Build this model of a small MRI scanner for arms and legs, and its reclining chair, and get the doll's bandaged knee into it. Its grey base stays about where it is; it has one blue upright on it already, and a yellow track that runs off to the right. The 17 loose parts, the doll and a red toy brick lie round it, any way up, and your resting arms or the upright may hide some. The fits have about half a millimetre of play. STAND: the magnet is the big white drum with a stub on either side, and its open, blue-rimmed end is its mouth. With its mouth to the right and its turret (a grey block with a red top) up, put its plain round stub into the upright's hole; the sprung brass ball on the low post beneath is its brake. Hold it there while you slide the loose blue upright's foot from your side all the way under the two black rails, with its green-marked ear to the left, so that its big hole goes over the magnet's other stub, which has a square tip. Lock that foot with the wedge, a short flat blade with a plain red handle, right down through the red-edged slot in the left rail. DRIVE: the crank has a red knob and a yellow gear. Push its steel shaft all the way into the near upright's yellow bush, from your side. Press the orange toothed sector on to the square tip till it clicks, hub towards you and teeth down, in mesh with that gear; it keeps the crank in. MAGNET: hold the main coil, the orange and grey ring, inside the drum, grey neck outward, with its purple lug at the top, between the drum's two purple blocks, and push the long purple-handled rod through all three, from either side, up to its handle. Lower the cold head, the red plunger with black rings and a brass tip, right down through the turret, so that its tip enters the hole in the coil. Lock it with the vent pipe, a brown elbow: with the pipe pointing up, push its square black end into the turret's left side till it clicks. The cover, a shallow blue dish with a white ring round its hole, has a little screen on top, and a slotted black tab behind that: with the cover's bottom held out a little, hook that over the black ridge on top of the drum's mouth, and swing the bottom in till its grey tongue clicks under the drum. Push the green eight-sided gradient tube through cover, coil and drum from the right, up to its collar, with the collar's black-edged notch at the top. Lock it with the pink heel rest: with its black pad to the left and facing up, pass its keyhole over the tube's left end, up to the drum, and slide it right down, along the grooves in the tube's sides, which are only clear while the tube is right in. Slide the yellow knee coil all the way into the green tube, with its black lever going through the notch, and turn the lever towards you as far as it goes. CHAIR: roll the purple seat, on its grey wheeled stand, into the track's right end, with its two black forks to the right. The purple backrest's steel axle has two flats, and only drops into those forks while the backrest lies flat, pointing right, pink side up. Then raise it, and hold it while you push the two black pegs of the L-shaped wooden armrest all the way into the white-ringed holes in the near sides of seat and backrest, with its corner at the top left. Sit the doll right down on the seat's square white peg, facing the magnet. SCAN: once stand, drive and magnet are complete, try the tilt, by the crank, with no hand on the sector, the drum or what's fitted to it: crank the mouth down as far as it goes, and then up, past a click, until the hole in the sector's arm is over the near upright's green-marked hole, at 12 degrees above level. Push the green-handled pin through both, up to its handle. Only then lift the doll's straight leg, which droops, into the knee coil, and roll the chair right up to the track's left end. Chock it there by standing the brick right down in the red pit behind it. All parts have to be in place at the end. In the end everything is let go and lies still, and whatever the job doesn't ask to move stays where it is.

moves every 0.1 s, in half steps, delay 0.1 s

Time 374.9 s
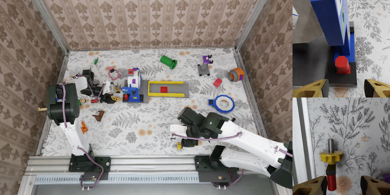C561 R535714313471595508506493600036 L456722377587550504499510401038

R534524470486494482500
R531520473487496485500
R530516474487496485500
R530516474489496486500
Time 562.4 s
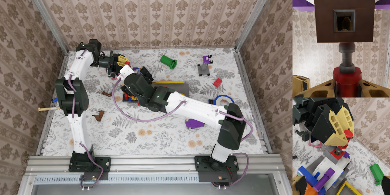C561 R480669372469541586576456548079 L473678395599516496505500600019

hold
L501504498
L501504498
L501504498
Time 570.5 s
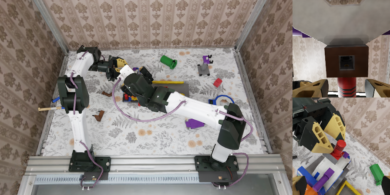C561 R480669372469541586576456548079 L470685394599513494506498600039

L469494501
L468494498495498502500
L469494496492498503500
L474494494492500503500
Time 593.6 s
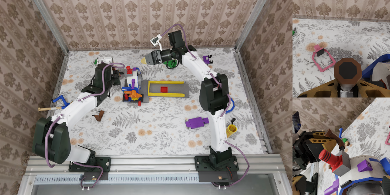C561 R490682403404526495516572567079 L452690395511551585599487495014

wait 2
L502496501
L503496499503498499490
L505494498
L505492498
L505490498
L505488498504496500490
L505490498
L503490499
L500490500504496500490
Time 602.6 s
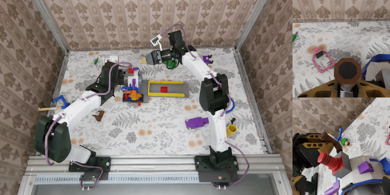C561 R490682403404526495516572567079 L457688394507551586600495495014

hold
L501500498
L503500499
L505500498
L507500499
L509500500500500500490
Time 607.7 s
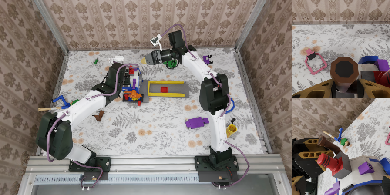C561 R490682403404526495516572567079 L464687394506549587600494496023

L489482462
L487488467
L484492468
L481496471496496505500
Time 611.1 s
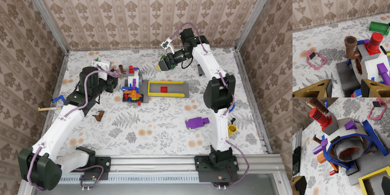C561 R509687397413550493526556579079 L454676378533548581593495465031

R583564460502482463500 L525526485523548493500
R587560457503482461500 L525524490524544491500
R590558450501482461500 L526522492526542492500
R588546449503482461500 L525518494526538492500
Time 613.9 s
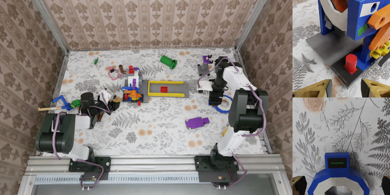C561 R581721372499600503515497599079 L454720372565538566572498430031

R510498483494498495500 L510508498506514496500
R509498482495500496500 L509512495506512496500
R506498483495500497500 L509512495506512496500
R502498486 L510510494506512496500
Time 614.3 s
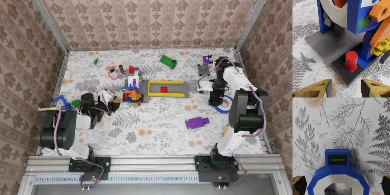C561 R582721371501600503514497599079 L454722372566538565571498429031

R502500490 L509504495506512496500
R499502493 L511498496506512496500
R500502496 L509498495506512496500
L510500494504512495500
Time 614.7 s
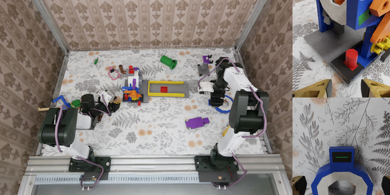C561 R583721370501600501514499599079 L454723372566537565570499429031

L510500494504512497500
L510500494502510496500
L506496496503506499500
L503498499
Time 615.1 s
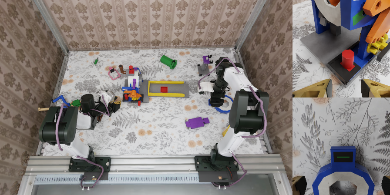C561 R583721370501600501514499599079 L455723372569535563568499426031

hold
hold
hold
L509504504500500500500
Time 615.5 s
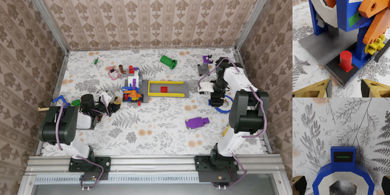C561 R583721370501600501514499599079 L455723372570535562567499426031

L518508509
L523508511
L524504516502500501500
L518498522
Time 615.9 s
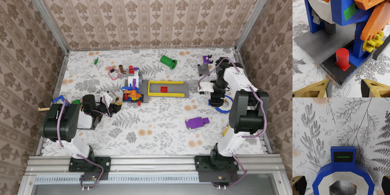C561 R583721370501600501514499599079 L457725371571535561565499424031

L515496529
L516494532503494499500
L516494532503494499500
L516496532503494499500
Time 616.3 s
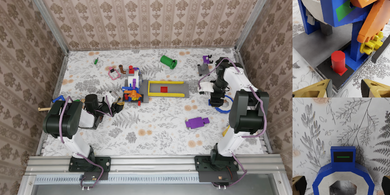C561 R583721370501600501514499599079 L460726373572536560564499423031

L516496532503494499500
L516496532503492499500
L516494532503492499500
L516494532503492499500
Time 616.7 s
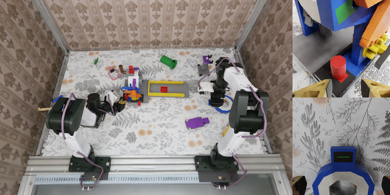C561 R583721370501600501514499599079 L462727374572536559564499423031

L516494532503492499500
L511494528502492501500
L511496528502494501500
L513496528503494499500
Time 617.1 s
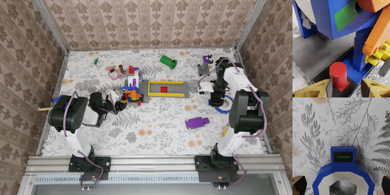C561 R583721370501600501514499599079 L463728376572535560564499423031

L512498526502494501500
L510496520500494500500
L507490519503492499500
L505490518503494499500
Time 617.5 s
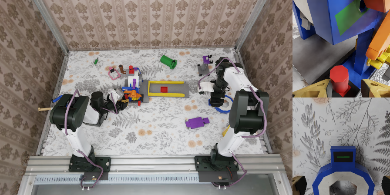C561 R583721370501600501514499599079 L464729377572536560564499423031

L505490518501494498500
L506492516501494498500
L505494513
L502498510
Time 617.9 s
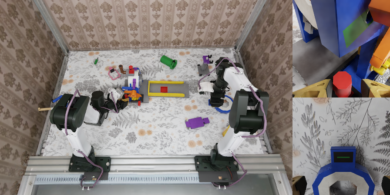C561 R583721370501600501514499599079 L465728379571535561565500424031

L499500506
hold
hold
hold
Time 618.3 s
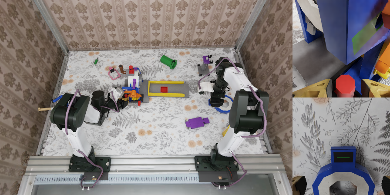C561 R583721370501600501514499599079 L465728380570535562567499425031

hold
L501500498500500500469
L500500500500500500469
L501500498500500500485
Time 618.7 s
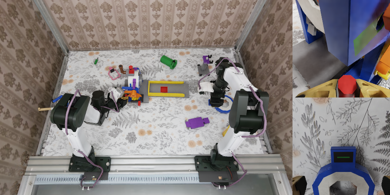C561 R583721370501600501514499599079 L465727380570535563567500426017

L501500498500500500485
L501500498500500500485
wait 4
L496500494
L494502488
L492502483
L491502478
L491502473
L490506469
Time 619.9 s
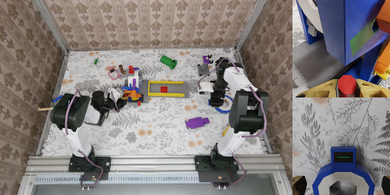C561 R583721370501600501514499599079 L465727380570534563567501426017

L489508464
L488510459493500501490
L489512462492502503490
L491512467492502503490
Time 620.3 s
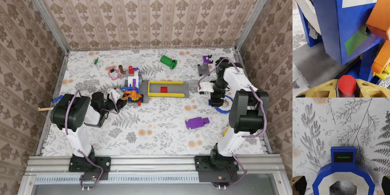C561 R583721370501600501514499599079 L464726379570532564567502426017

L490512469490502502490
L491514467490502502490
L491516467490502502490
L490514469490502502490
L492514470490502502490
L492514470490502502490
L493514468490502502490
L490514469490502502490
L490514469490502502490
L490514469490502502490
L492514470490502502490
L496512476488502501490
L500508482488502501490
L499508488487502500490
L501506494485502499490
L502506496486502498490
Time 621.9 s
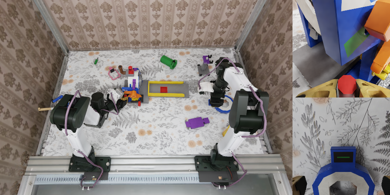C561 R583721370501600501514499599079 L464726378569532565568502426016

L504506497487502498490
L503502499490502498490
L503504499492502498490
L504508497494502499490
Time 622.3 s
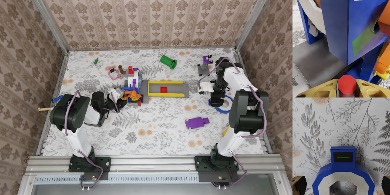C561 R583721370501600501514499599079 L464727379569534564568499427016

L504510497
L502514496
L504514497
L504510497
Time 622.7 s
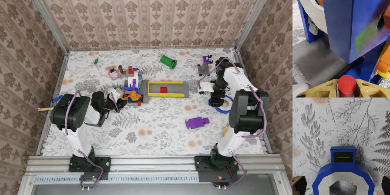C561 R583721370501600501514499599079 L464727379569534564568499427016

L502510496
L502510496496504500490
L502510496496504500490
L502510496
L502510496496504500490
L502508496
L502508496
L502508496
L502508496
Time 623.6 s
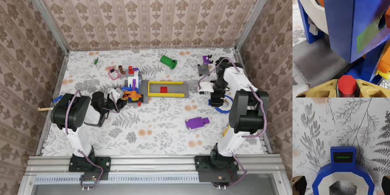C561 R583721370501600501514499599079 L464727379569534564568499427016

L502508496
L502508496
L499506497496500500490
L498504499
L498504499497500501523
L498504499497500501523
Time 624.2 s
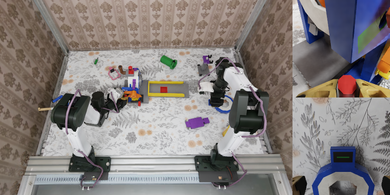C561 R583721370501600501514499599079 L464727379570534564568499426018

L498504499497500501519
hold
hold
hold
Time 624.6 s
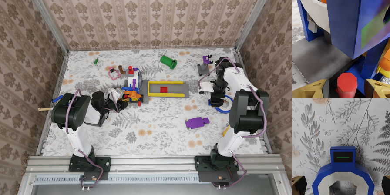C561 R583721370501600501514499599079 L464728379569535563568498426038

L488492492
L479488483
L474482475
L468476469
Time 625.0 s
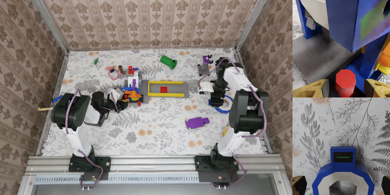C561 R583721370501600501514499599079 L464729378570536562567496426038

L475478473
L479482474
L482490474
L480490473
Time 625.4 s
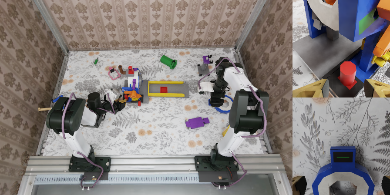C561 R583721370501600501514499599079 L460726376570535563568497426038

L482488474
L482488474
L482488474
L481490475
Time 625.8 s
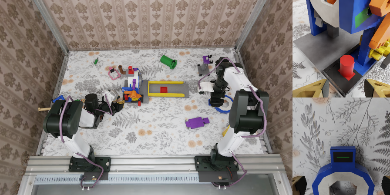C561 R583721370501600501514499599079 L458725373570535563568497426038

L488492479
L492494483
L494496484
L493496486
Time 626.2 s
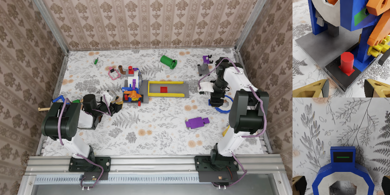C561 R583721370501600501514499599079 L457725373570535562567496426038

L495494487
L493494486
L495494491
L495498496
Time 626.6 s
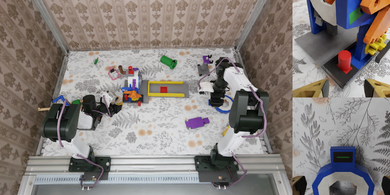C561 R583721370501600501514499599079 L456724371570535562567497426038

hold
hold
hold
hold
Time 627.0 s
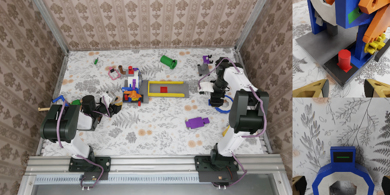C561 R583721370501600501514499599079 L456724371570535563567498426038

hold
R500500500500500500483
R500500500500500500483
R500500500500500500491
hold
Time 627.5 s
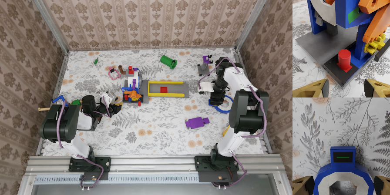C561 R583721370501600501514499599063 L456724371570535563567498426038

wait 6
R495516502
R490532502500498500500
R489546499
R490558493
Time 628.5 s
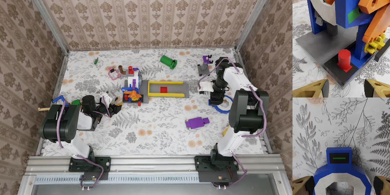C561 R583722371501600503514497599062 L456724371570535563567498426038

R492548489
R494542490
R495536491
R496538489
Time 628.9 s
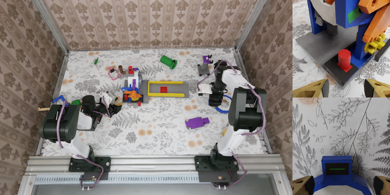C561 R583727371501600503514497599062 L456724371570535563567498426038

R495536487
R495536487
R494534484
R494534484
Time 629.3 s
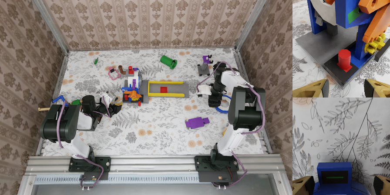C561 R583731372501600503514497599062 L456724371570535563567498426038

R494534484
R494528484
R495522482
R493518481494500499500
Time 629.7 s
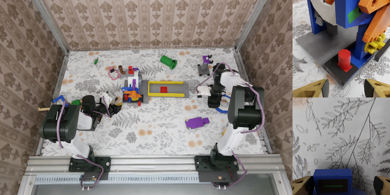C561 R583733372501600503514496599062 L456724371570535563567498426038

R493518481494500499500
R493518481494500499500
R494518480493500501500
R495514482494500499500
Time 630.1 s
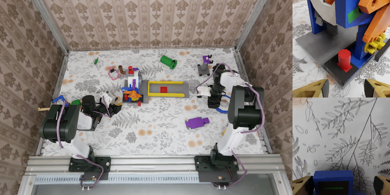C561 R583734371501600503514497599062 L456724371570535563567498426038

R496508489
R497502496
hold
hold
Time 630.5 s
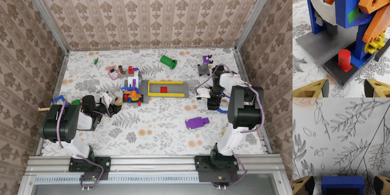C561 R583735370501600501513499599062 L456724371570535563567498426038

hold
hold
R500500500500500500460
R500500500500500500460
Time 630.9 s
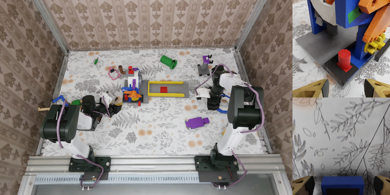C561 R583735370502600501514499599052 L456724371570535563567498426038

R500500500500500500460
R500500500500500500465
R498500499499500502465
R500500500499500502465
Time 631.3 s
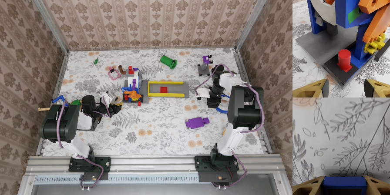C561 R583735370502600501514499599036 L456724371570535563567498426038

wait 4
R500474500
R501448498
R475422506509504509490
R451404514519506516490
R425388518529512527490
R407378524538514536490
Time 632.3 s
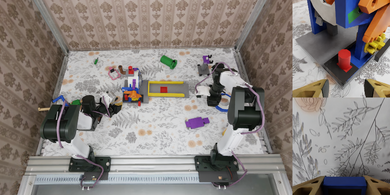C561 R580729370499600502515498599036 L456724371570535563567498426038

R400380530539518543490
R397386531539518549490
R392392535537516553490
R390394541538514556490
